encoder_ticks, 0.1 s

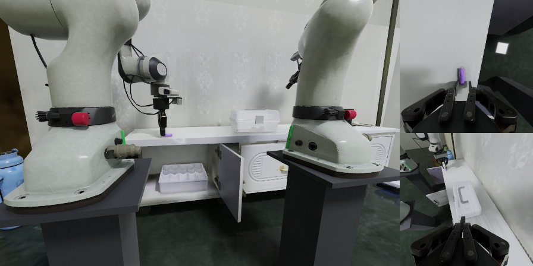R joints -122 29 83 -120 7 110 -112, 427 -552 588, 19 59 -79, 95 -31 0, 0. L joints -9 12 -11 -152 7 162 54, 392 155 351, -2 -1 -100, -98 -18 2, 30. Camera -405 121 498, 96 -19 -19, -19 -98 0
659,2378,2993,682,2128,3305,775,0,1951,2183,1928,318,2130,3897,2662,30

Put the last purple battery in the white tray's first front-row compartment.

659,2378,2993,682,2128,3305,775,0,1928,2204,1951,324,2167,3921,2623,30
